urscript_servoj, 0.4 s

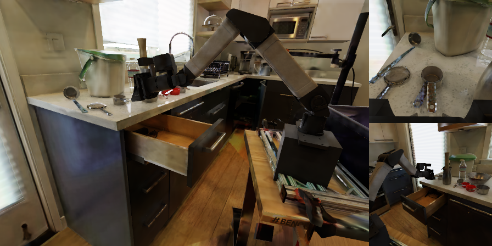R joints 13 137 88 33 13 3, 632 105 42, 97 -2 -26, -2 -100 0, 38. Camera 113 647 213, 44 -83 -35, -88 -48 4
servoj([0.2219, 2.3876, 1.5390, 0.5812, 0.2341, 0.0604])
rq_move(123)

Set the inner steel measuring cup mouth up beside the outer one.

servoj([0.2018, 2.4313, 1.6153, 0.5363, 0.1974, 0.0514])
rq_move(124)
